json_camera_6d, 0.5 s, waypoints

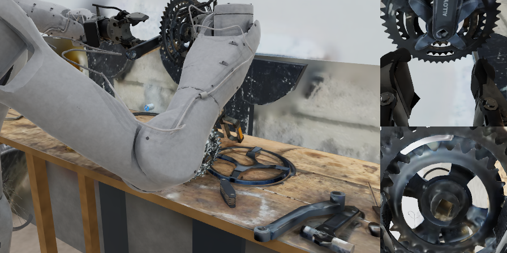R -2 -243 926, -34 -23 91, 3 97 26, 104. L -124 -256 973, 84 19 -51, 8 88 46, 53. Camera 360, 0 -95 -32
{"right": {"position": [-0.002, -0.243, 0.926], "rotation": [0.940, -0.112, 0.323, 0.027, 0.966, 0.257], "gripper": 0.104}, "left": {"position": [-0.124, -0.256, 0.973], "rotation": [-0.537, 0.426, -0.728, 0.078, 0.884, 0.460], "gripper": 0.053}}

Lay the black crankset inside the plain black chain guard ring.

{"right": {"position": [-0.023, -0.253, 0.936], "rotation": [0.931, -0.116, 0.346, 0.011, 0.956, 0.292], "gripper": 0.063}, "left": {"position": [-0.109, -0.256, 0.961], "rotation": [-0.577, 0.465, -0.671, 0.130, 0.864, 0.487], "gripper": 0.054}}
